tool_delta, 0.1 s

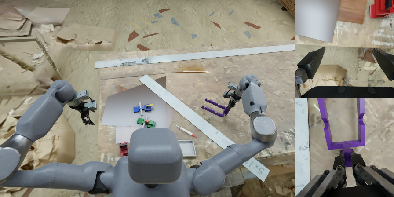R 621 1020 630, 0 100 0, 52 0 86, 14. L -307 885 467, 26 97 4, 17 0 -99, 88. Camera 1141, 2 82 57, 100 -2 0

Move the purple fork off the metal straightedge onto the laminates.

R513488460499500493486 L500500500
